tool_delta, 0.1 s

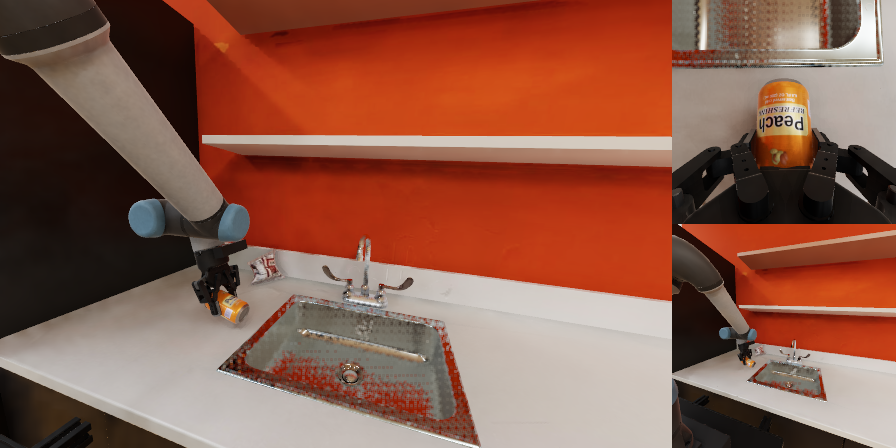R -276 331 592, 27 96 -9, -27 -1 -96, 53. Camera 385, 1 17 99, 100 -5 0

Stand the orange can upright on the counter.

R505500488501466500460
